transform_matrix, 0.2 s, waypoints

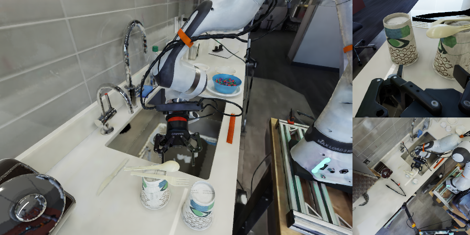R 421 258 66, -38 82 -44, 92 37 -11, 88. Camera 326 568 500, 27 -75 -61, -93 -38 5
matrix: -0.073 0.923 -0.378 0.421 0.444 0.369 0.816 0.258 0.893 -0.108 -0.437 0.066; gripper: 0.088

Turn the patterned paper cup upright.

matrix: -0.028 0.904 -0.427 0.379 0.271 0.418 0.867 0.267 0.962 -0.092 -0.256 0.070
